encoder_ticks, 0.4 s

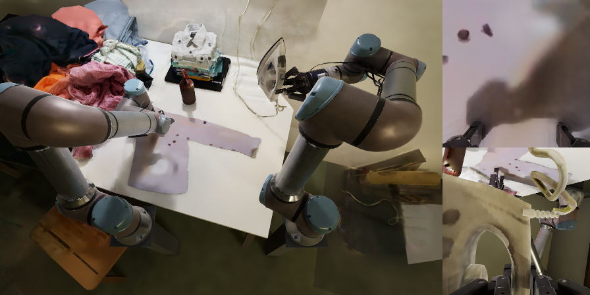R joints 58 -77 96 -25 -43 -185, 423 -221 344, -19 98 -6, -96 -20 -18, 23. L joints 71 -74 128 -143 -90 -43, 467 321 3, 1 0 -100, -41 91 -1, 87. Camera -192 -32 1053, 47 2 -88, 0 -100 -2
2711,1167,3144,1762,1559,-56,23,2852,1201,3504,417,1022,1560,87

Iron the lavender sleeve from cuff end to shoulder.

2712,1220,3184,1667,1560,-55,0,2852,1201,3504,417,1022,1560,88
